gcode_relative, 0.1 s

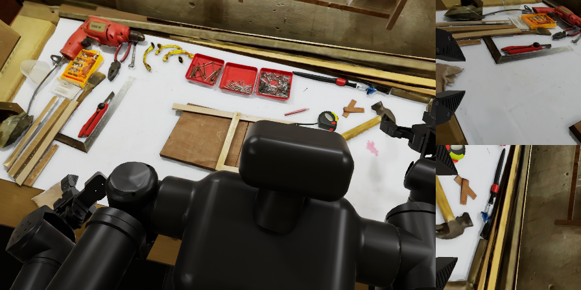R 481 -337 142, 78 21 -58, 27 -96 1, 108. L 94 487 101, 56 39 -73, -35 -69 -63, 44. Camera -163 52 1050, 43 10 -90, 21 -98 0

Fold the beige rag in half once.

T2 G91 G1 X-11.3 Y4.1 Z-5.0 A1.6 B0.8 C0.5 S35.8
